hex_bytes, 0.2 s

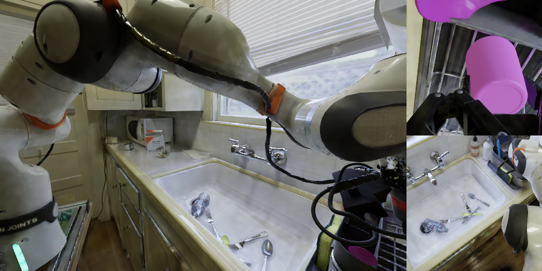R 348 270 187, 21 97 -13, 54 0 84, 61. Camera 566, 0 18 98, 100 0 0

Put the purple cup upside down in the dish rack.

7FA80D7F680F7FF7F711C
